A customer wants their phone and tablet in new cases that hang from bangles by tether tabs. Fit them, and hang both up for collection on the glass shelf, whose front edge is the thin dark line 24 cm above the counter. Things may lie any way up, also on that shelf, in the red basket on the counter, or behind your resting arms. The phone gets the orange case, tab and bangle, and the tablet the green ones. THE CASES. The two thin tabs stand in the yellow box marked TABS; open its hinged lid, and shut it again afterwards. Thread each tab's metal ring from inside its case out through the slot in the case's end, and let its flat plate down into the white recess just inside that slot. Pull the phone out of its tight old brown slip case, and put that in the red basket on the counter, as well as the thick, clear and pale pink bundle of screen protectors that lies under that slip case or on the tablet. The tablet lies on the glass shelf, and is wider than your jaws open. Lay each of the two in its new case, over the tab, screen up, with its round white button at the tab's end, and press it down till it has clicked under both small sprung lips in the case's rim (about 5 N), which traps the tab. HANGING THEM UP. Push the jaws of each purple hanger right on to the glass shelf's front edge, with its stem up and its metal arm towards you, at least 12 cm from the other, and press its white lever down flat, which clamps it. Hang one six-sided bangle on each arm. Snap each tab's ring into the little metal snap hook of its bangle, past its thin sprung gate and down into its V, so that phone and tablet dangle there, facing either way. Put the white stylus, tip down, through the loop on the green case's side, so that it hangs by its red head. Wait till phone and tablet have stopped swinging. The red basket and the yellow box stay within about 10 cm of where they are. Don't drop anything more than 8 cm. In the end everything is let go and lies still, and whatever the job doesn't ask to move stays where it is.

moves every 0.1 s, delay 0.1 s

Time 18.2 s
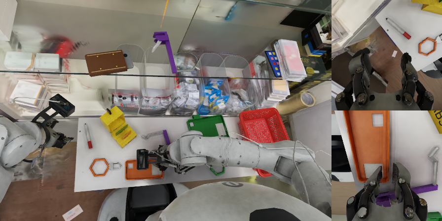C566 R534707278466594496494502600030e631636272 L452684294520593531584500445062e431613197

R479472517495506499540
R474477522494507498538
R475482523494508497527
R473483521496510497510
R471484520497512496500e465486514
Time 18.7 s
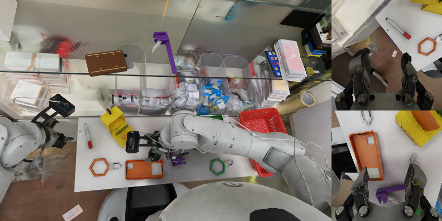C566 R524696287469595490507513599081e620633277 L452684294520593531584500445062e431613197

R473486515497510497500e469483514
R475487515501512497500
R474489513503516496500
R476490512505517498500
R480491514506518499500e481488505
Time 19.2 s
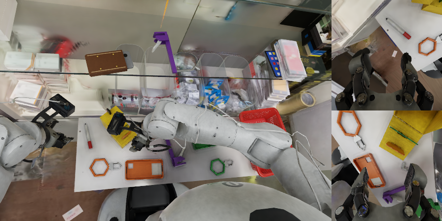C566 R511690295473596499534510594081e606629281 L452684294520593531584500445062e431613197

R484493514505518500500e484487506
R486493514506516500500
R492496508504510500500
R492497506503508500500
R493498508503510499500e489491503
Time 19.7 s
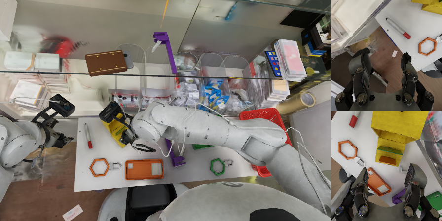C566 R506687300475596513557504582081e599625283 L452684294520593531584500445062e431613197

R492497507503509500500e489489504
R494497507503506500500
R497498504502504500500
R497499503502504500500
R496498504502505500500
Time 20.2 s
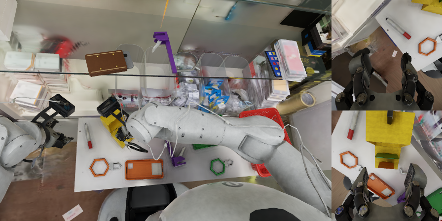C566 R503686303477596519566501575081e595622283 L452684294520593531584500445062e431613197

R495498504502505500500
R495498505502506500500
R496499504501504500500e494493502
R498499502e497494503
R500499502
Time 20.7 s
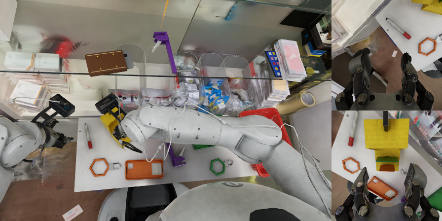C566 R502686304479595521571500570081e593622283 L452684294520593531584500445062e431613197

hold
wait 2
R499507500501500500496
R498512500
R498515499
R498513498
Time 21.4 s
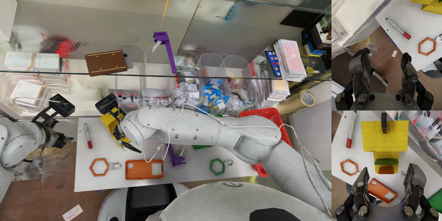C566 R501689305479595523571499570079e592622282 L452684294520593531584500445062e431613197

R499510498
R500509499
R500508499
R500508499
R500507498
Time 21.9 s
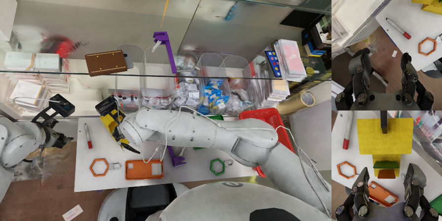C566 R501693305479595523572499570079e591624281 L452684294520593531584500445062e431613197

R500507499
R500505499
R500503499
hold
hold
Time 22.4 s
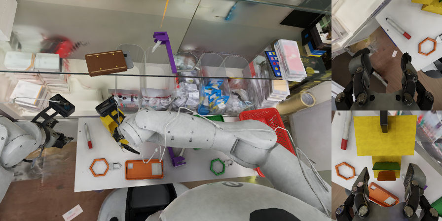C566 R501695304479595523571499570079e591625280 L452684294520593531584500445062e431613197

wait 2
R500500500500499500495
R500500500500499500495
R500500500500500500494
R500500500500500500494
R500500501500500500494
R500500501500500500494
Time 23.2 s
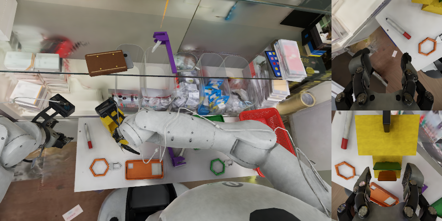C566 R501695304479595522571499571069e591625280 L452684294520593531584500445062e431613197

R500499500500501500494
R500499500500500500494
R500499500500500500494
R500499500500500500494
R500499500500500500494
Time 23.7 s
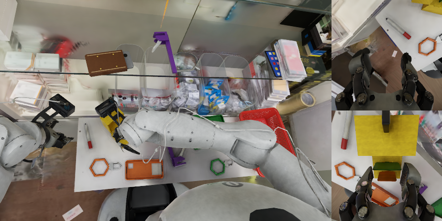C566 R501695304479595522571499570059e591625280 L452684294520593531584500445062e431613197

R500499500500500500494
R500499500500500500495
R500500500500500500495
R500500500500500500507
hold
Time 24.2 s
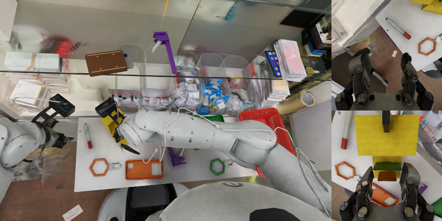C566 R501695304479595522571499571059e591624280 L452684294520593531584500445062e431613197

hold
hold
R500490500
R500481500
R501469503
R502461504
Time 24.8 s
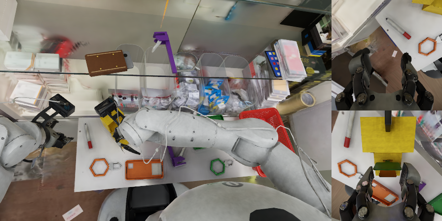C566 R501689304479595522571499571059e593622283 L452684294520593531584500445062e431613197

R509463508502499501500
R516468510504497502500
R526483513507494503500
R531494514509492504500
R530502511508493503500
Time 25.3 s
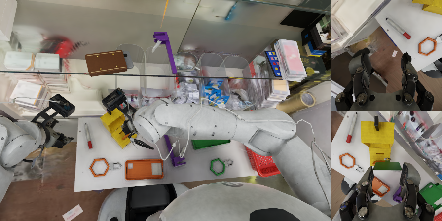C566 R511677308474592529565495576059e605617288 L452684294520593531584500445062e431613197

R530504509508493503500
R532506509508492503500
R534509509507492502500
R535508507505492500500
R536508506503492497500
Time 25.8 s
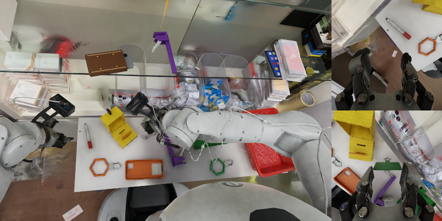C566 R526679312466587536554486583059e625618287 L452684294520593531584500445062e431613197

R536507507502492496500
R536505507500492495500
R537505506498493492500e525494495
R537505506497493491500e521494495
R521501505498496495500
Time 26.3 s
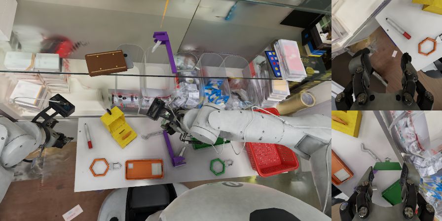C566 R545683314472591529539483591059e639615285 L452684294520593531584500445062e431613197

R523502504498496495500
R530503504498494493500
R538505506497493490500
R523502504498496494500
R523502505499496495500
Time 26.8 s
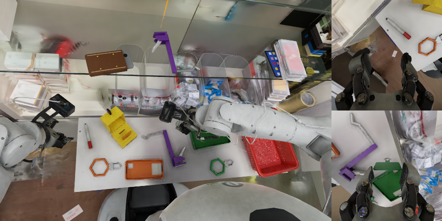C566 R558685314480595522528484595059e646611283 L452684294520593531584500445062e431613197

R531504504498493493500
R538505504497492491500
R537505504497492491500
R538505504497492491500
R537505504497492492500
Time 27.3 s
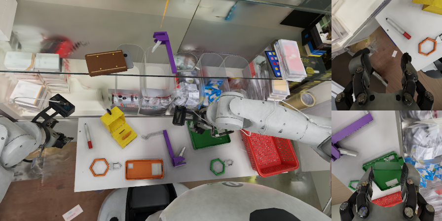C566 R574687314491599514510487599059e652607281 L452684294520593531584500445062e431613197

R537504504497491492500
R538504503497491492500
R537504503498492492500
R537505504498492492500
R533504503497492493500e508488498
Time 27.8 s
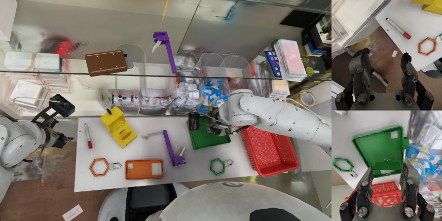C566 R592690314502600508491493599059e658603278 L452684294520593531584500445062e431613197

R529503503498494494500e506488499
R523502503499495495500
R514501503499497497500
R511501502499498497500
R512501502500498497500
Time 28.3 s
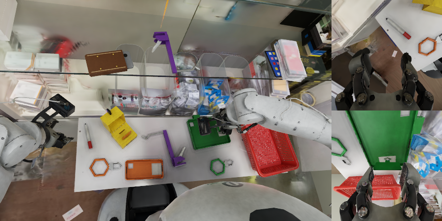C566 R602691314510599505482497598059e661599277 L452684294520593531584500445062e431613197

R512501502500498497500
R510501502499498498500e501491502
R508500502e500490502
R508499502500498498500
R507500501
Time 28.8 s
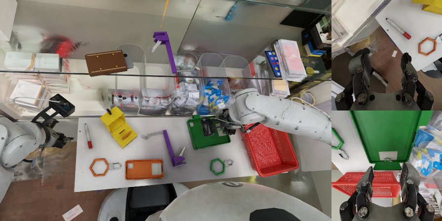C566 R607692314513599504479499598059e661597277 L452684294520593531584500445062e431613197

R507501501500498499500
R505500501
R503500501
R501499501e498495503
Re498495503
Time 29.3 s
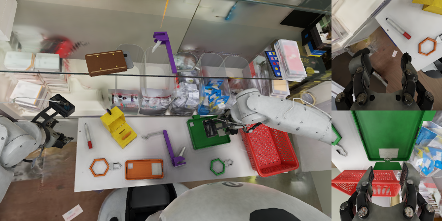C566 R609692314514599504477500597059e662596277 L452684294520593531584500445062e431613197

hold
hold
hold
R499505500499500500500
R498510501
R497515500500499499500
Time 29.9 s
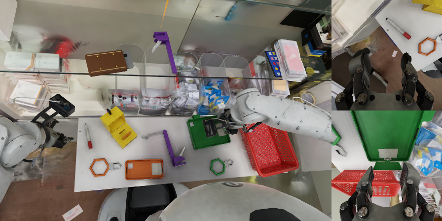C566 R608693315514599504477500597059e660596278 L452684294520593531584500445062e431613197

R496518498
R492518496
R489517495
R488518495
R491519495
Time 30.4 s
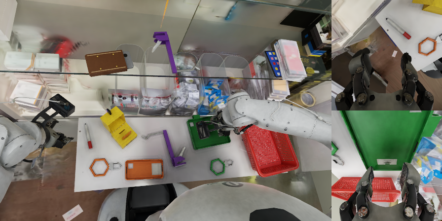C566 R603701314514599505476499597059e656600281 L452684294520593531584500445062e431613197

R496513496
R497511497
R497511498
R497512497
R499510498
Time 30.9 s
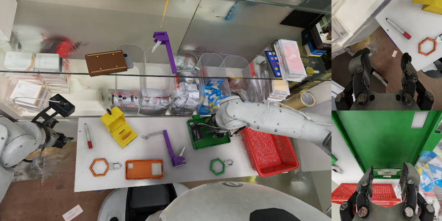C566 R600706313514599504476499597058e652603282 L452684294520593531584500445062e431613197

R500507498
R500506499
R500507499
R500508499
R500508498
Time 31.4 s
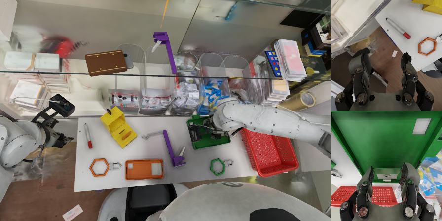C566 R599709313514599504476499597058e651605283 L452684294520593531584500445062e431613197

R500506498
R501504499
R501502500
R501502499
R501502499
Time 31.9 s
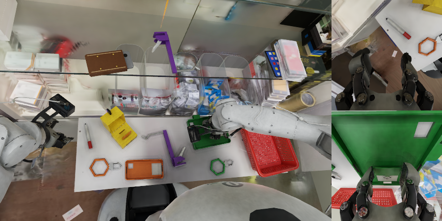C566 R599710313514599504476500597058e651605283 L452684294520593531584500445062e431613197

R501502499
R501501499
R502501499
R502501499
R501501499
hold
hold
R501501499
R501501499
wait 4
R504501502
R507501503500499500500
R512500504
R515499505500499500500
R517499507
R516499507
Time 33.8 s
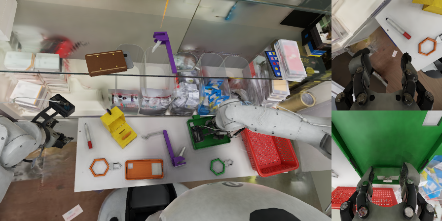C566 R605711314514599504474500597058e653605281 L452684294520593531584500445062e431613197

R511498505
R509498505
R508499505
R508499504
R505499504
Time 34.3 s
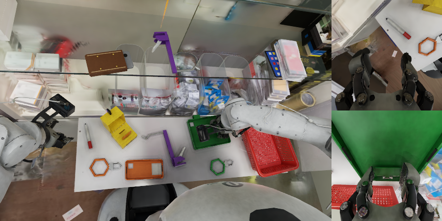C566 R610711315514599504474500597058e656604280 L452684294520593531584500445062e431613197

R504499504
R505499504
R507499504
R506499504
R505499504
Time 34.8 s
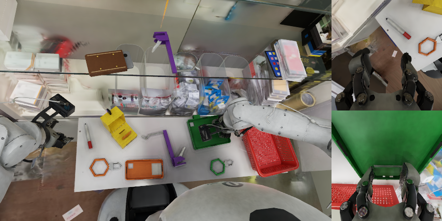C566 R612711316514599504474500597058e657603279 L452684294520593531584500445062e431613197

R503499503
R502498502
R501498502
R501499502
R500499502
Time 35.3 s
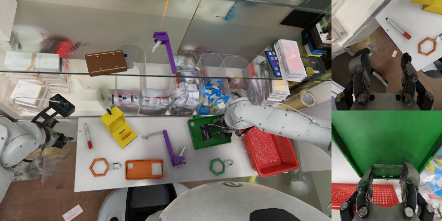C566 R613711316514599504475500597058e658603279 L452684294520593531584500445062e431613197

R500499502
R500499502
R500499502
R500499502
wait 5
L506497502500505500500
L512495503499510500500
R500499500500500500514 L519492505498515500500
R500499500500500500510 L522491506498518500500
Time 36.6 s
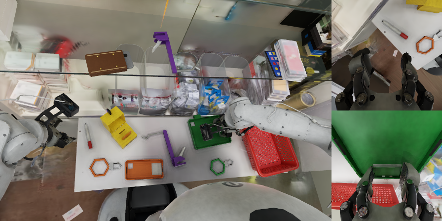C566 R613711317514599504474500597061e658603278 L456682294524593526576499435062e429612201

R500493499500500500506 L522490508499519500500
R500488498 L522490508499519500500
R500484496499500504495 L524490508499519501500
R500483494498500508495 L525490509499519501500
R501487490497501513494 L529492510500519502500
